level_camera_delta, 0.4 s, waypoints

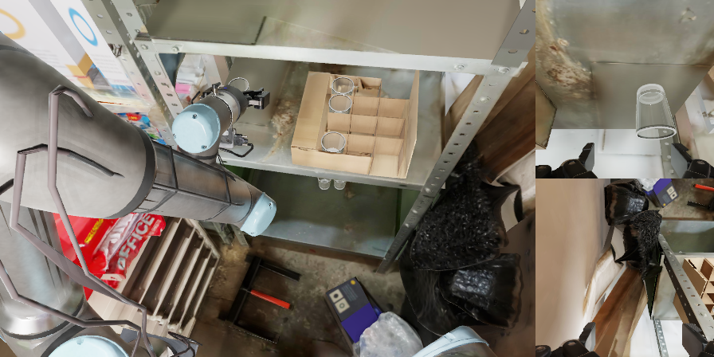R 422 326 224, 10 87 49, -98 0 20, 87. L -125 645 610, 16 57 81, -98 -1 20, 80. Camera 751, -9 87 49, 99 11 0

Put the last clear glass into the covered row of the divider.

R500500500500500500501 L465499505499500500501
